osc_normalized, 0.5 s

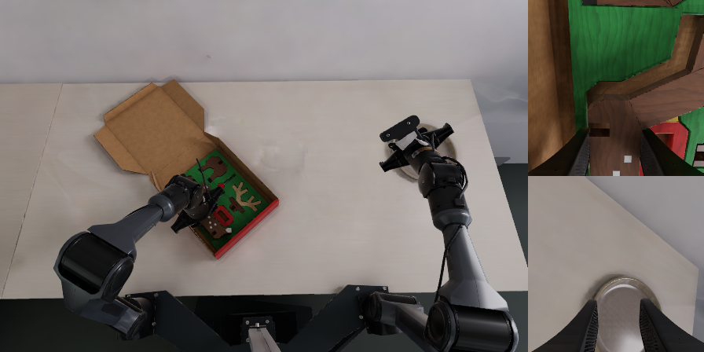R 386 -366 240, 74 -12 -66, 33 -79 51, 30. L 255 154 42, 2 -2 -100, 66 -75 3, 35. Camera 7 -11 956, 37 -1 -93, -2 -100 0

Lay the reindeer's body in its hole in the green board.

[-0.014, -0.230, -0.100, 0.370, 0.102, -0.423, 0.39, 0.000, -0.002, 0.003, 0.000, 0.000, 0.000, 1.00]
